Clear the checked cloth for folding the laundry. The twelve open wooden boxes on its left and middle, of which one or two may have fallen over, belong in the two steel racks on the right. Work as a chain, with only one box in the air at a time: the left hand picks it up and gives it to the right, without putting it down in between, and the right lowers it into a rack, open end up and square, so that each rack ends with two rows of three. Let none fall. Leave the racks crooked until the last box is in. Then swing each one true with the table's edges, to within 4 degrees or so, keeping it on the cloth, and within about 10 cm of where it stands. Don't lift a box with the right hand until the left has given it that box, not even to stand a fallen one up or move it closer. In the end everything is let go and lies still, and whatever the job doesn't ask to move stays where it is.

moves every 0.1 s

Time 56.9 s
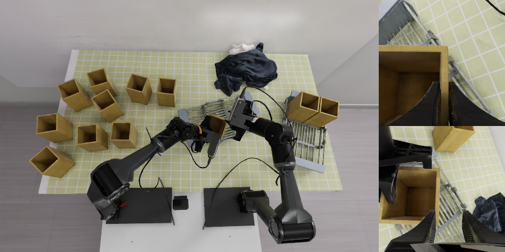C569 R545682326458574553529455585030 L531700315556582515468538413006

R502500501 L505480508506500495495
R502500500 L505481508506500495495
R502500500 L504483507505500496495
L502488505504499497495
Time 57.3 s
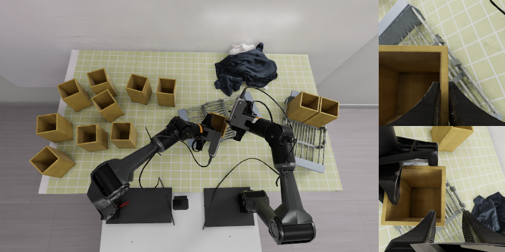C569 R545682326459573554530454584030 L532697317558579518469542415006

L500492502
L499495501
L499498500
hold
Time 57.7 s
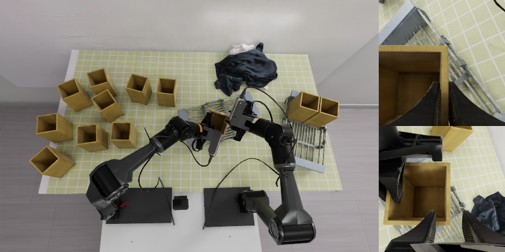C569 R545682326459573555530454584030 L532695317559578520470544416006

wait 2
R493504505
R486508510501500501500
R488508509
R490512511
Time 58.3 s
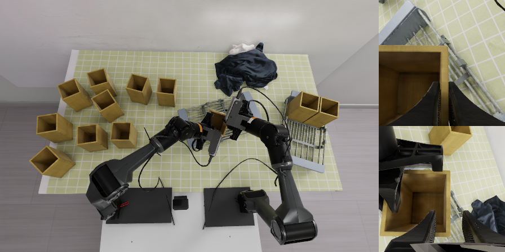C569 R542683328459572556529452583030 L532695318559578520470545416006

R490514512
R490514512
R492513511
R493511509
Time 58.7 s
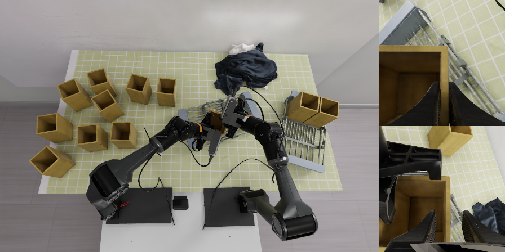C569 R539686331459572556530452583030 L532695318559578520470544416006

R494510508
R494510507
R494510507
R495509506
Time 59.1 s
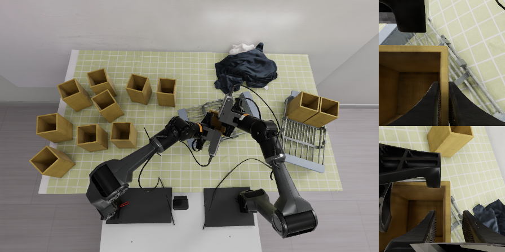C569 R538688332459572556530452583030 L532695317559578520470544416006

R495509506
R497507504
R498506503
R499505502
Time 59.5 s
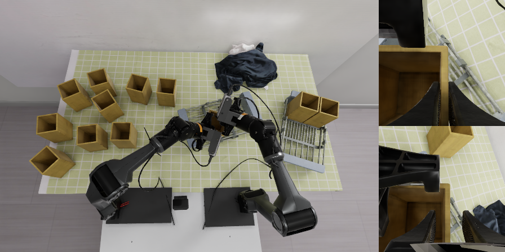C569 R537689333459572556530452583030 L532695317559578520470544415006

R499505502
R499505502
R499505502
R499504501
R499502500
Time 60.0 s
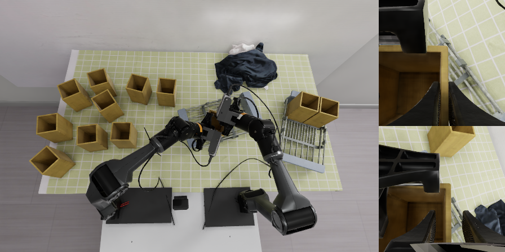C569 R537690333459572556530453583030 L532695317559578520470544415006

hold
hold
hold
hold
R500500500500500500470
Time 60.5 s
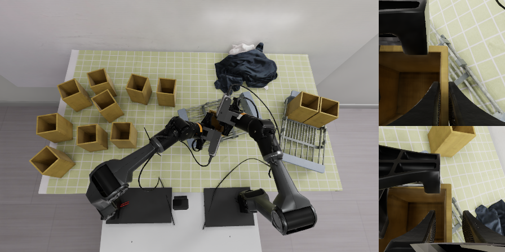C569 R537690333459572555530453583023 L532695317559578520470544415006

R500500500500500500470
R500500500500500500485
R501500501501500500495
R501500501501500500495
R501500501500500500495
R500499500 L500500499500501500525
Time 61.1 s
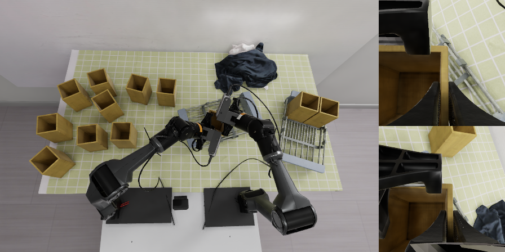C569 R536690333459573555530454584006 L532695318559578520470545416010

L500500499500501500525
L500501499499500501517
R500495501 L500505499
R500495501 L500506499
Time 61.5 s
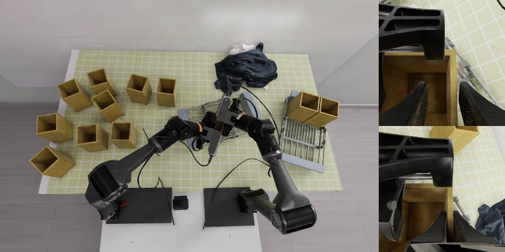C569 R536691333459573554530455584006 L532693318561577522471546416029

R499495500 L499508499
R499495500 L499508499
R505502502 L494500497
R510509504 L488490495
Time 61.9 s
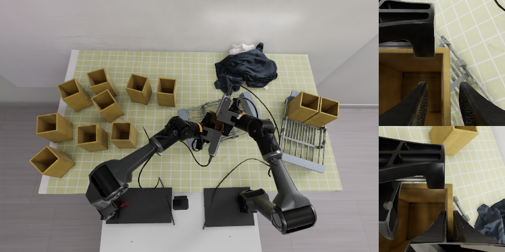C569 R537691333459573554530454584006 L532694317559578520470544415029

R521507510501505501495 L477480496499498500500
R528503516500509503495 L468472497499494498500
R522500514500509503495 L474479499499494498500
R526497513499511504495 L474487505498490498500
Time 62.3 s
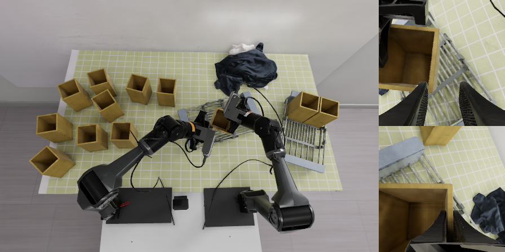C569 R545693337462573557537455582006 L525686315560577522475544414029

R532493512499513505495 L471492510496486498500
R531492511499513505495 L473495511496486498500
R533492508497514505495 L475494516496483497500
R535492505496515506495 L476495519495481496500
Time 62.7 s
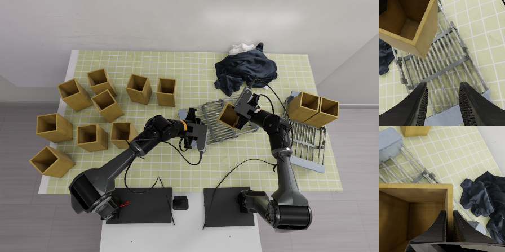C569 R556690341468572562550457575006 L517685318557577527490540409029

R528494503496513506495 L481496517496484497500
R531495501496514506495 L483497520497483496500
R535496500496515506495 L483498523497482496500
R530497500496513505495 L485498520497485496500
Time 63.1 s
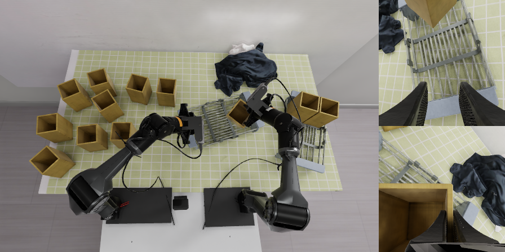C569 R567688341475573564563462567006 L511684324554577533508535407029

R532498499496513506495 L485499522497484496500
R536499497496515506495 L485501524496482496500
R530500497496512505495 L488501521497484496500
R531500497496513506495 L488502524497483496500
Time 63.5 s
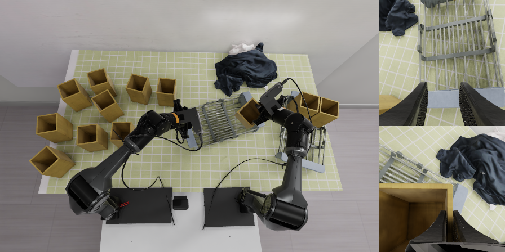C569 R578687341482574565574467558006 L507685329550577539526530408029

R535500496496515507495 L487503527497482496500
R530501496497513506495 L489502523498485496500
R532501495497514506495 L489502525498484496500
R535502495496515506495 L489502527498482495500
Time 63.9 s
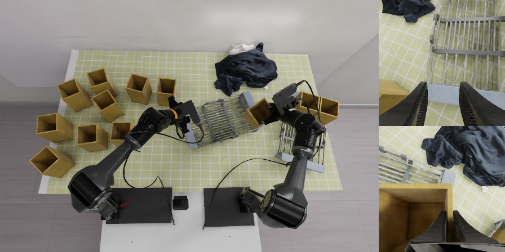C569 R589687340488575565584473547006 L503687335545578544542524413029

R530502495496513506495 L490501524498485496500
R532503494496513506495 L489502525498484495500
R536503493496514506495 L489503527498482495500
R531503494497513506495 L490502523499484496500
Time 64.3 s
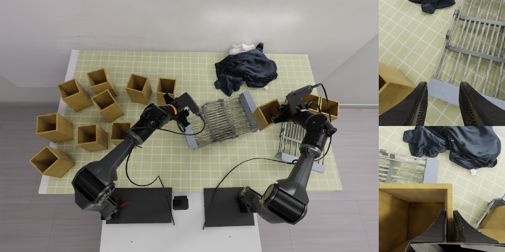C569 R600687338494577564592479534006 L500689341539578548559519421029

R533503493497514506495 L490503524499484496500
R536504492496515506495 L489503526499483495500
R531504492497513505495 L490502524499485495500
R533505492497513505495 L490504524499484495500
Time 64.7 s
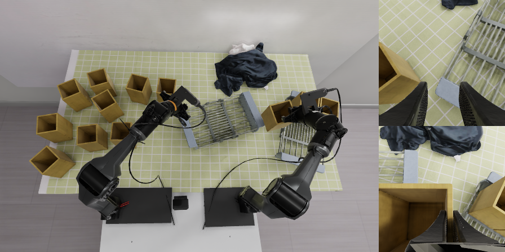C569 R611688337500579562597484520006 L497691347533579552572514432030

R536505491497515506495 L489505526499483495500
R531504492497513506495 L491504523499485496500
R533505492497514506495 L490504523499484496500
R536506491497515506495 L489506524499483496500
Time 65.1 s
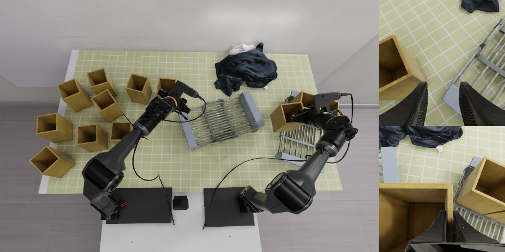C569 R622688335506580559599489506006 L495694353527578556584509446030

R532506492497513506495 L489506521499484496500
R534507491497514506495 L488508521498484497500
R536507491497515506495 L487509522498482497500
R532506492498514505495 L488508520499484497500
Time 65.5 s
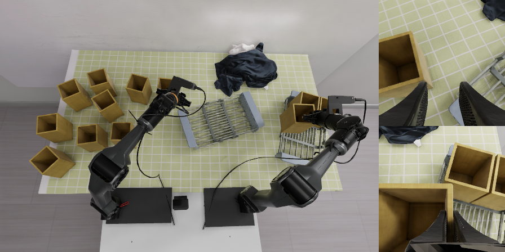C569 R634690333511582555599493490006 L492697359520579558593504463030

R532507493499513505495 L488509520499485497500
R530508495499512505495 L489509519499486497500
R528508496499512504495 L490508518499487498500
R524507496499510504495 L491507515500489498500
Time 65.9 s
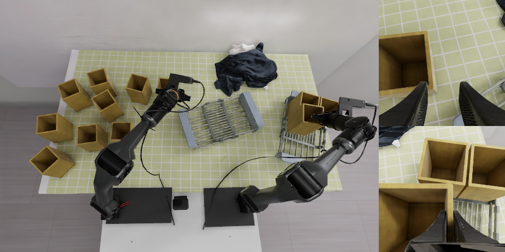C569 R644693332515584553597497478006 L490701364513580559597501477030

R515504497499507503495 L493503510500493499500
R512505498500505502495 L494504510500495500500
R509506499500504502495 L495505511501496500500
R508507499500504502495 L495506511501496500500
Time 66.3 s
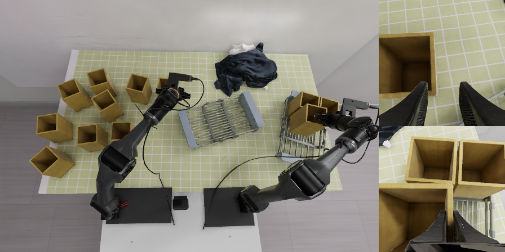C569 R647694332516584551596498474006 L490703366511580559598500482030

R509506500500504501495 L495506511501496500500
R509504500501504501495 L496504511501497500500
R509504500501504500495 L496503511
R509504499501504500495 L495503510501497500500
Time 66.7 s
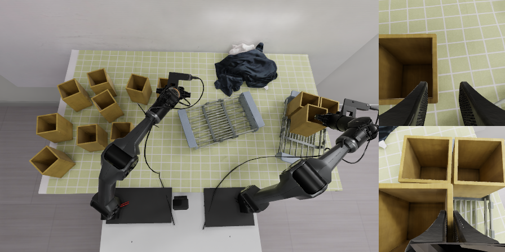C569 R649696332516585551596499471006 L490706368509580559599499486030

R508503499501504500495 L495503509
R505503499500503501495 L495501507
R503502499 L495499505
R502501499 L495497504
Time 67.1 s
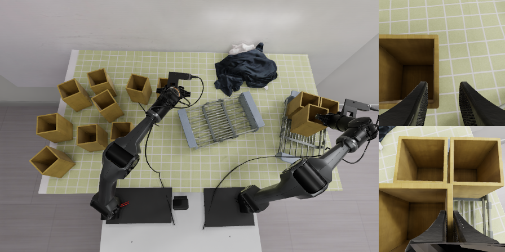C569 R650697332517585550595499469006 L489707369508580559599499487030

R502500499 L496497503
L497498503
L498498502
hold
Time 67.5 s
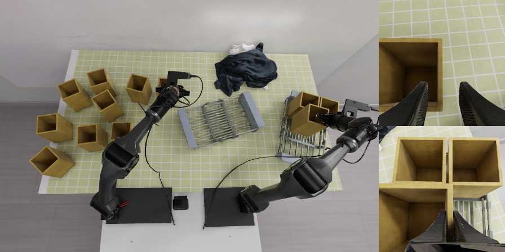C569 R651697332517585550595500469006 L489706370508580560599499488030

hold
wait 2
R499502501 L500506507
R499504502 L499512515501499500500
R499506503 L500519520
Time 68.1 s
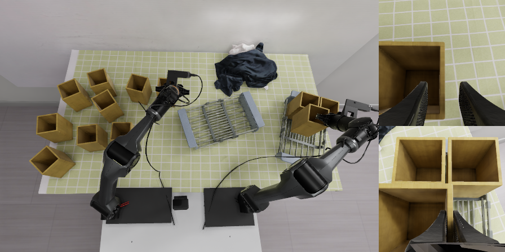C569 R651697332517585550595500468006 L488707372507580560599499489030

R498508504 L502523522
R498510504 L504520519
R498511503 L504516516
R496516504 L504509511
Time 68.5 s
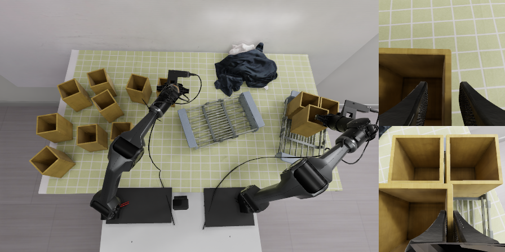C569 R651700332518585550594500467006 L488716378506580560600500490030

R493521505 L504504508
R493524505 L503501505
R495522505 L503499503
R496516505 L503499502
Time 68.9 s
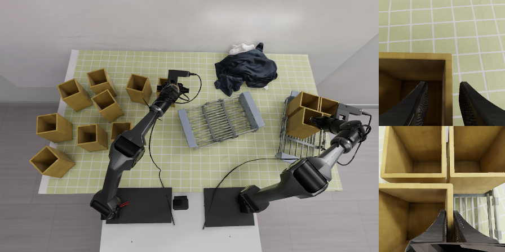C569 R650707332518585549594500467006 L488717379506580560600500490030

R497513505 L503498502
R497512504 L503498502
R496512504 L503499501
R496512504
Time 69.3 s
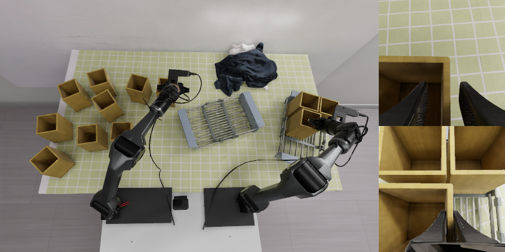C569 R650710332518585549594499467006 L488717380507579561599500489030

R496510504
R496509504
R496509504
R496507504
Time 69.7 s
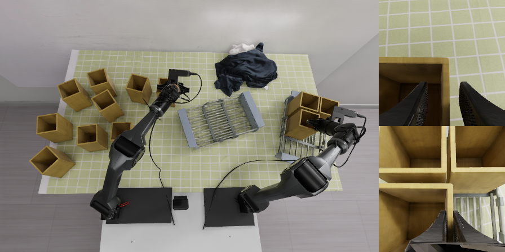C569 R650712332518585550594499467006 L489717380507579561599500489030

R496506503
R496504503
R496503503
R496503503
R496503503
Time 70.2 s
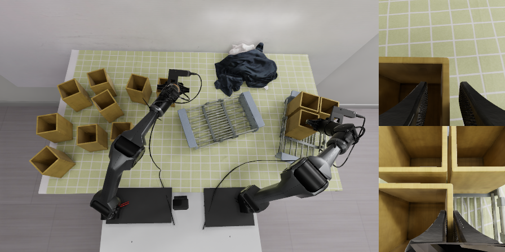C569 R650713333518585550594499467006 L489717380507579561599500489030

R496502503
R498501502
hold
hold
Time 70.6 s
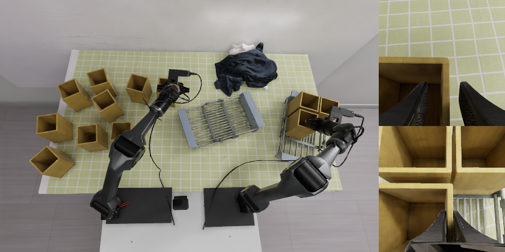C569 R649713333517585550595500468006 L489717380507579561599500489030

hold
R500500500499500500525 L500500500500500500471
R500500500499500500525 L500500500500500500471
R500500500500500500517 L500500500500500500485
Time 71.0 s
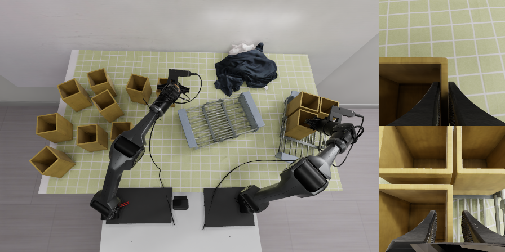C569 R649713334517585550595500468029 L489717380507579561599500489006

L500500500500500500495
L500500500500500500495
L500500500500500500495
hold
R498493494 L499491500
R496486489 L499482500
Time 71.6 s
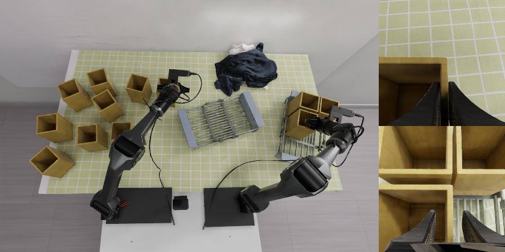C569 R649712333517585551595500468030 L489717380507579560599499489006

R491473483 L500469496500503501495
R488464476499499500500 L501456493502506502495
R478465480500494498500 L503454490504511504495
R469470485501489497500 L505455487505513504495
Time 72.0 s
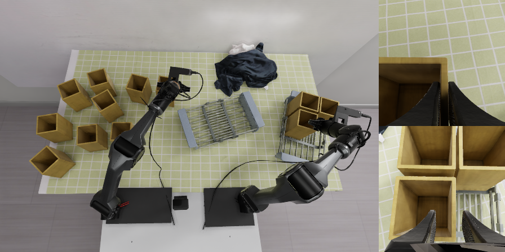C569 R645701328518583552596498471030 L489710378509581558598502482006

R463476490501486497500 L507457486506515505495
R458483494501484497500 L508463484506516505495
R456486498501483497500 L510468482506517506495
R459489500501484498500 L510473483505515505495
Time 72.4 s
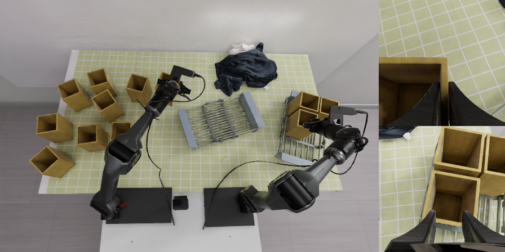C569 R635694326514581556599494484030 L491702374513580558594507468006

R458490502502483498500 L512473483506516505495
R456491503502482497500 L513471482506517505495
R460493503502484498500 L512473484506516504495
R459493503502483497500 L514473483507516503495
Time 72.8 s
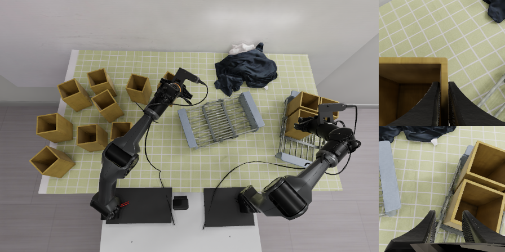C569 R622690327506579561599490503030 L495698368519580557586514451006

R456493503502482497500 L514474481507517504495
R461495502502484498500 L513476484506515503495
R460495502502483498500 L515477483507517503495
R457495503503482497500 L517477481507518503495
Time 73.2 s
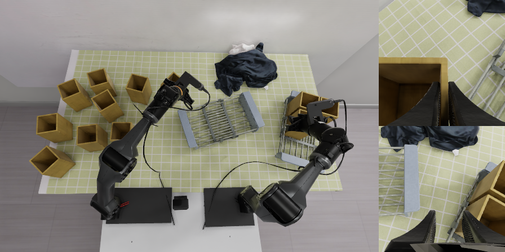C569 R610687329498576565597485520030 L499695363525580554575519437006

R462496502502484498500 L515479483507515502495
R460496502503483498500 L517479482507516502495
R457495501503482497500 L518480480507518502495
R463497501502485498500 L515481483507515502495
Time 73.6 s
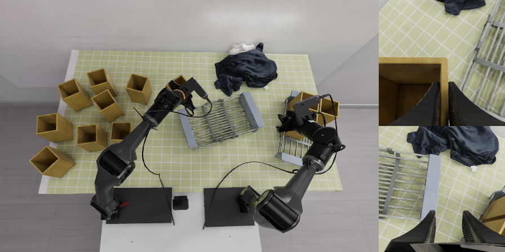C569 R598684330490573567591480536030 L504694358531580551561524425006

R462496500502484497500 L517482481507516501495
R459496500503482497500 L518483478508518501495
R465498500502484498500 L515483482507516501495
R462497499502483498500 L517483480507517501495
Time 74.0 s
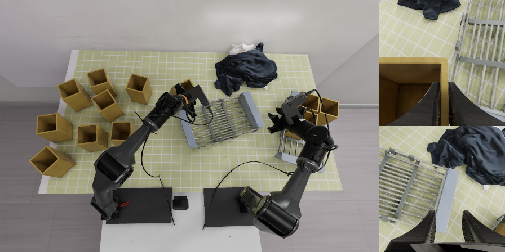C569 R588682331481571568583474550030 L509693352537580547546528416006

R458497499503482498500 L518484478508518501495
R465498498502485498500 L515484481507515500495
R464498498503483498500 L516485479507516500495
R460497498503481497500 L518486477507518500495
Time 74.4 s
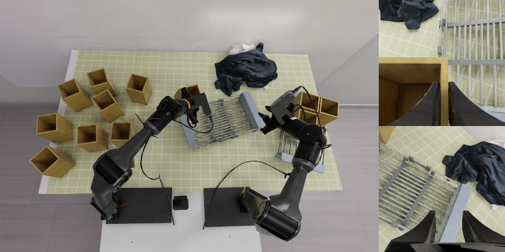C569 R577680331472569567572469562030 L514693345542580542530531410006

R467498498502485498500 L514485482507515499495
R464497497503484498500 L516486479507516499495
R461496497504482497500 L517487476508518499495
R468497497503485498500 L514486481507515499495
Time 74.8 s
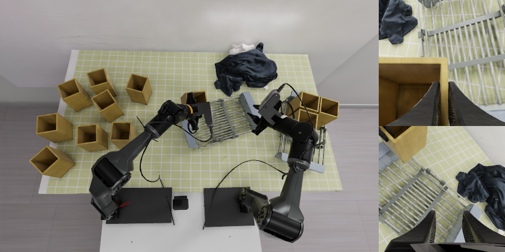C569 R565679331462568563558464573030 L519694339548580535512534407006

R467496498503484498500 L515487479507516499495
R463495498504482497500 L516487476508518499495
R470496498504485498500 L512487481507514498495
R471498500503486498500 L513488481506514498495
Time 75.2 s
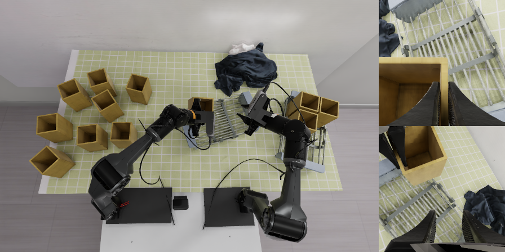C569 R555678330454566559544459580030 L523695332552580529495537407006

R473499501503487498500 L512487482506513498495
R472500502502487498500 L512487483506513498495
R479500503502490499500 L510487485506511498495
R484503505501493499500 L508487487505509498495
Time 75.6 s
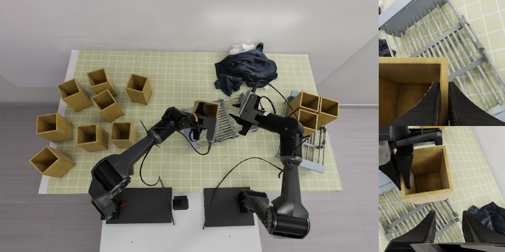C569 R547677330448565555532456584030 L526695328555580525483539410006

R487505506501495500500 L506488489504507498495
R489505506501496500500 L505488490504506497495
R491506506501497500500 L504488491503505497495
R491507505 L504487492503505497495
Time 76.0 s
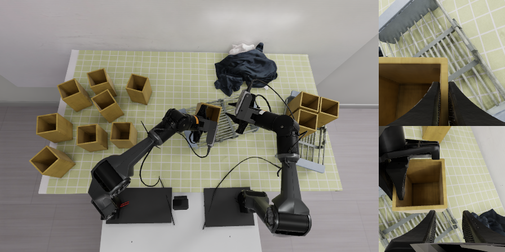C569 R544677332446564554529454584030 L528696325556580522477540411006

R491508505499497500500 L505486493504505497495
R491509505499497500500 L505486493504505497495
R493509504 L504487493503504498495
R496506503 L503486495503502497495
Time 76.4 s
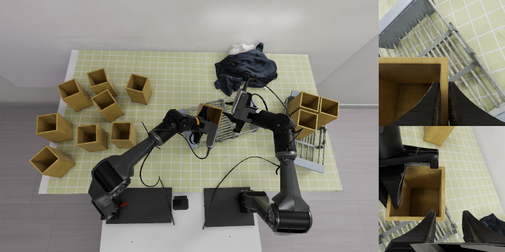C569 R541678333445564553527453584030 L529696324557580521474541413006

R498506501 L502486496502501497495
R499506501 L502486497502501497495
R499506501 L501486498502501497495
R499506500 L501486498502501497495
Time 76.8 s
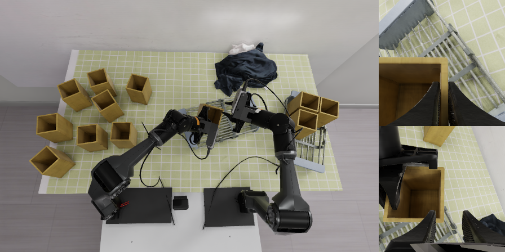C569 R541679333445564553526453584030 L529695324557579520474542413006

R499505500 L501488498502501498495
R499503500 L501491499
L501495500
L501497500
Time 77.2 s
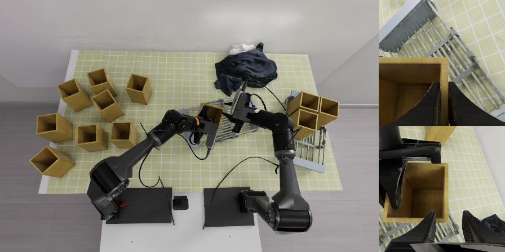C569 R541680333445565552526454585030 L529693323558578521474543414006

hold
hold
hold
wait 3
R491504504499500500500
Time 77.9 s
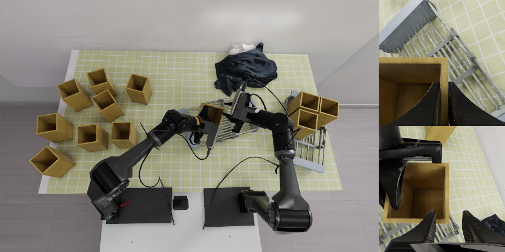C569 R540680333444565552526454585030 L529693323559578521474543414006

R482507508498501500500
R485506508
R489508510
R491508510
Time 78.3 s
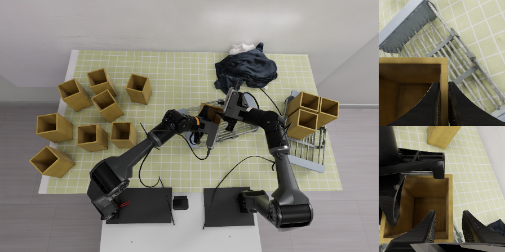C569 R535683336444565551526456586030 L529693323559578521474543414006

R490509511
R492508509
R494507507
R495506506
